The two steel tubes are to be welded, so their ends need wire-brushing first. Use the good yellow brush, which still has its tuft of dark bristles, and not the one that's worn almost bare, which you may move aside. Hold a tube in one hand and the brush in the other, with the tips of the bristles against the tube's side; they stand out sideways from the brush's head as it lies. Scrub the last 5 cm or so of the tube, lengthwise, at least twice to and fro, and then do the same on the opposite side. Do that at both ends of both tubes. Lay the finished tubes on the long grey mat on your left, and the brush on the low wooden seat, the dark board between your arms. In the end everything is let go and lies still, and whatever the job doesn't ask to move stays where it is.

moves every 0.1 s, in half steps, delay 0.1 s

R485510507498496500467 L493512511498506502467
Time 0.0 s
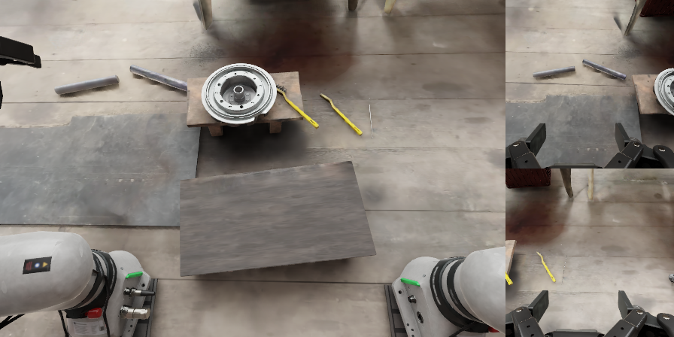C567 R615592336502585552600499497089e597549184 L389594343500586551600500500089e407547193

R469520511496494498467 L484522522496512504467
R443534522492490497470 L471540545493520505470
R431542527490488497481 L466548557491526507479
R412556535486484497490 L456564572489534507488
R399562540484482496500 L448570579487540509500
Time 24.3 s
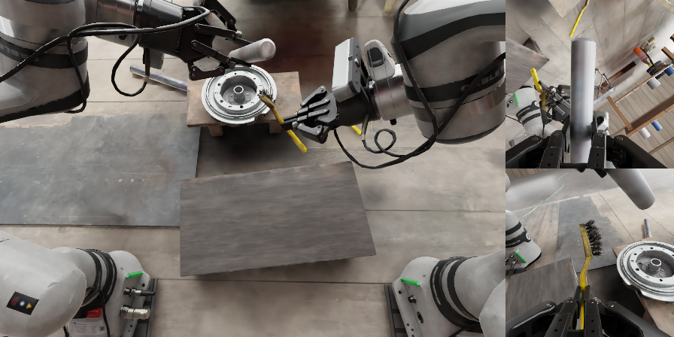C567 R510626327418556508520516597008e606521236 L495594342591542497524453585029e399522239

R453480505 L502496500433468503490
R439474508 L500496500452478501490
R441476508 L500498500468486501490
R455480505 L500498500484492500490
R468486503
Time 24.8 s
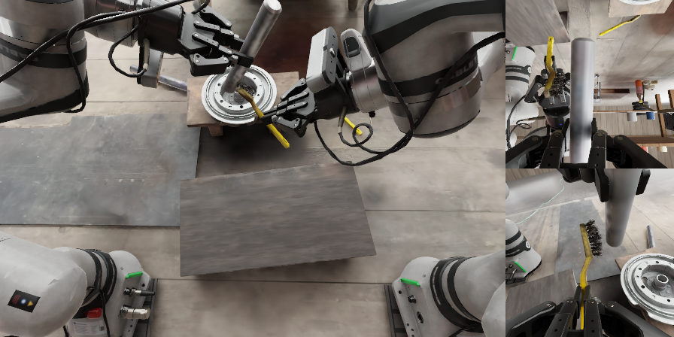C567 R499621328417556508520515597008e603521239 L495593342591542497504499600029e399522239

R486496501
R494500501
hold
hold
hold
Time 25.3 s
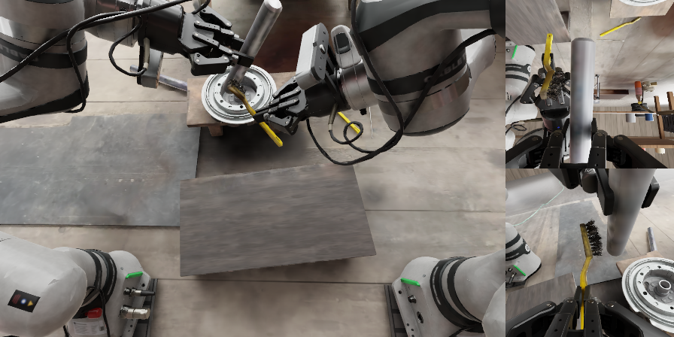C567 R496620329418556508520516597008e602521240 L495593342591542497503500600029e399522239

hold
hold
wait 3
R501498508
R502498518498498498493
R502498520
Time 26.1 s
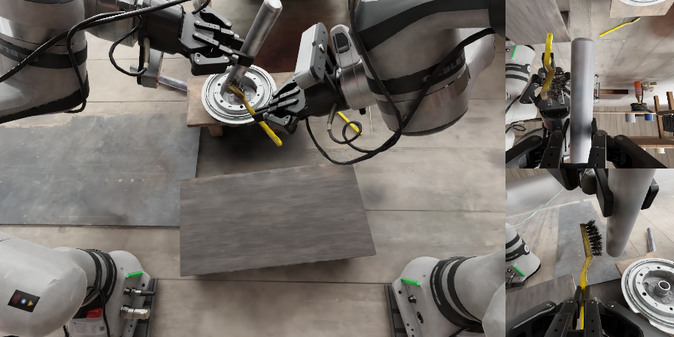C567 R496620329418556508520515597008e601521240 L495593342591542498503500600029e399522239

R501498514
R495508508
R493518505
R483538508
R479550510
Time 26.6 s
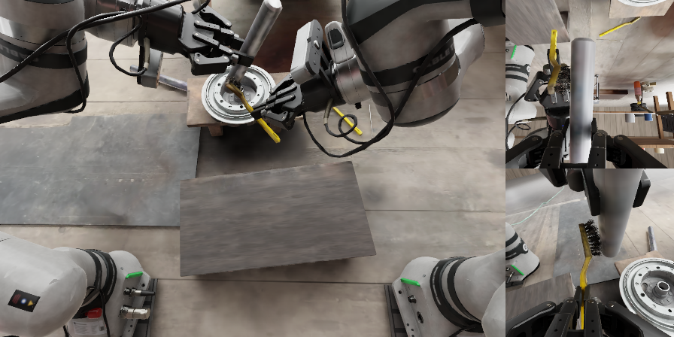C567 R495622331418557506519516597008e599520244 L495593342591542498502500600029e399522239

R481542510
R487528509
R501496506
R510480505
R520458502
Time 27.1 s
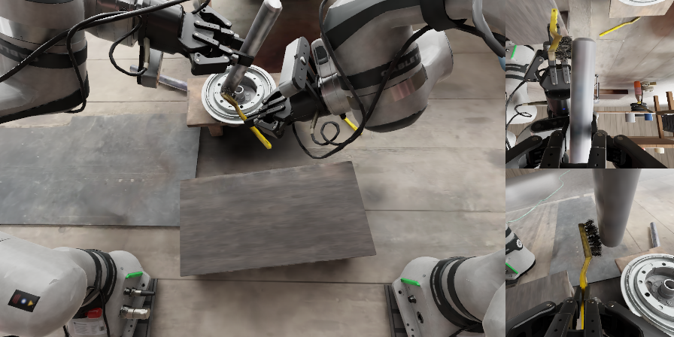C567 R491629332418557506519516597008e594521250 L495593342591542498503500600029e399522239

R528444501
R528452501
R522466502
R506498505
R495514508
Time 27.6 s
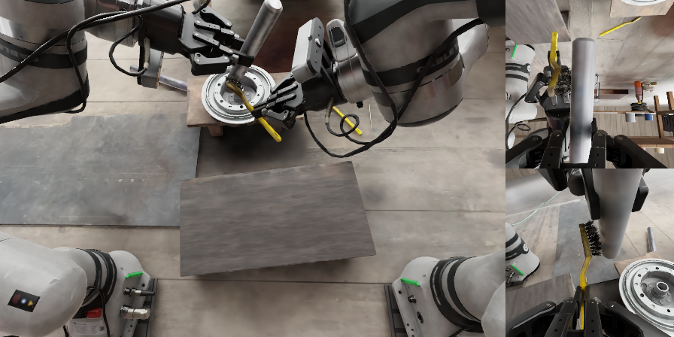C567 R495620331418557507519516597008e599520243 L495593342591542498503500600029e399522239

R485536508
R481550510
R483542510
R487528511
R499496508
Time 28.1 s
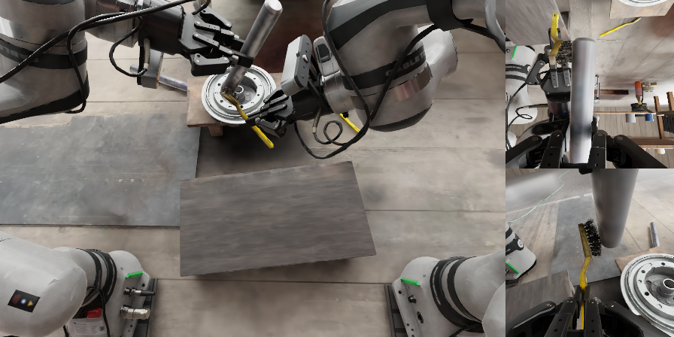C567 R491629332418557506519516597008e594520249 L495593342590542498503500600029e399522239

R510480505
R522458502
R528446501
R526452501 L500504500
R520464502
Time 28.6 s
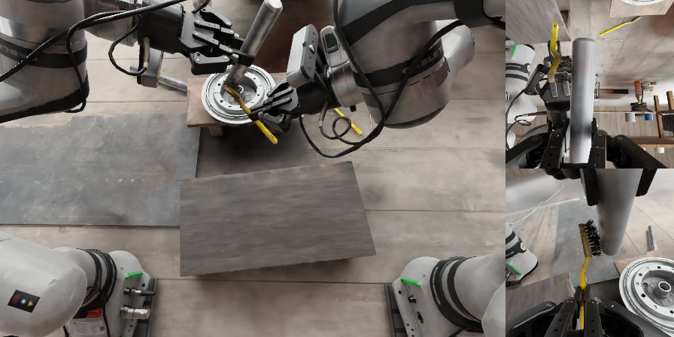C567 R494622332418557507519516597008e597520245 L495593342591542498503500600029e399522239

R508496505
R497514506
R487538509
R479550512
R481542512
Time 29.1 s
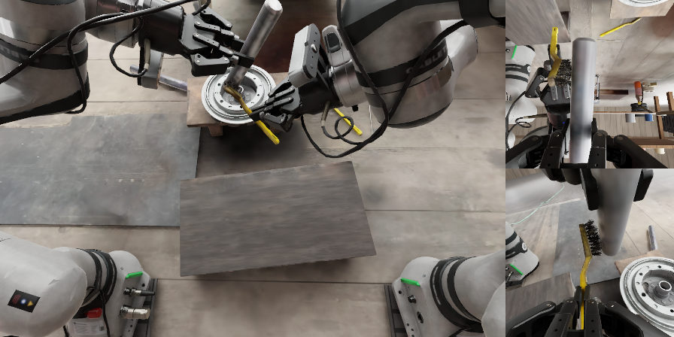C567 R493626332418557506519516597008e597520246 L495593342591542498503500600029e399522239

R487528511
R501496506
R512480503
R522458502
R528444501
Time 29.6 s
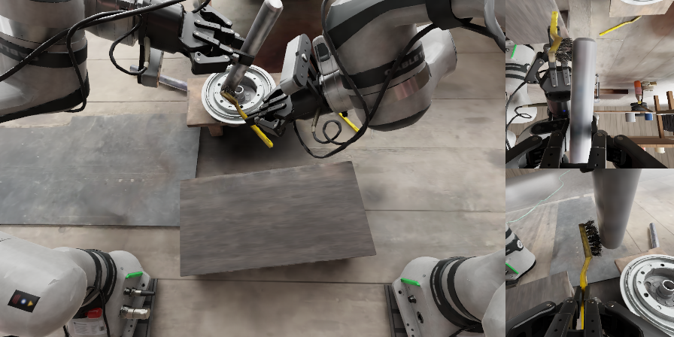C567 R492628332418557507519516597008e594520249 L496593342591542498503500600029e399522239

R526452501
R520466500
R512488501
R508496501
R506498497
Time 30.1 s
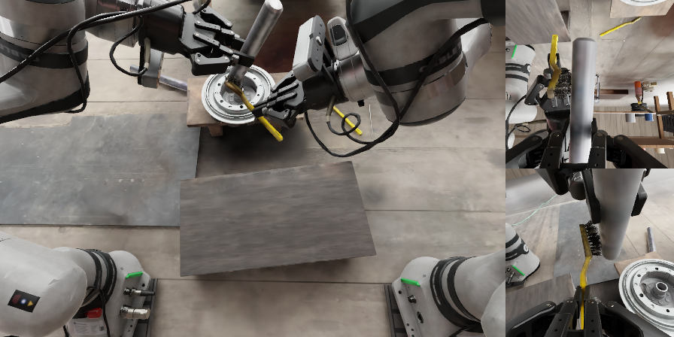C567 R496619331418557507519516597008e600521241 L495593342591542498503500600029e399522239

R507498495
R505498494
R502500496
hold
hold
